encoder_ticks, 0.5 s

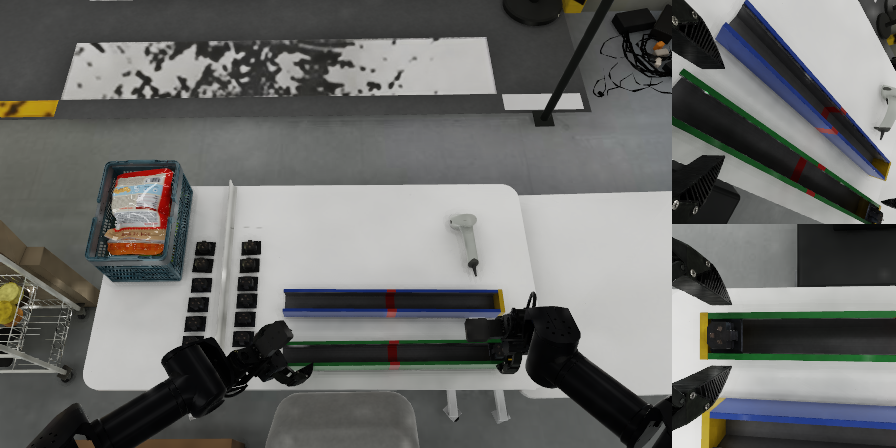R joints -23 -65 53 -103 16 33 61, 348 -386 73, 0 1 -100, 100 -3 0, 72. L joints -28 55 -64 -112 41 35 -3, 370 93 82, 34 -52 -78, -84 -54 0, 94. Camera 70 6 1362, 45 0 -90, -4 -100 -1
1787,1306,2645,880,2234,2423,2745,72,1731,2678,1315,777,2520,2446,2017,94

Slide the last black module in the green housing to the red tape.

1787,1306,2646,880,2234,2423,2745,72,1652,2603,1237,850,2406,2432,1872,94
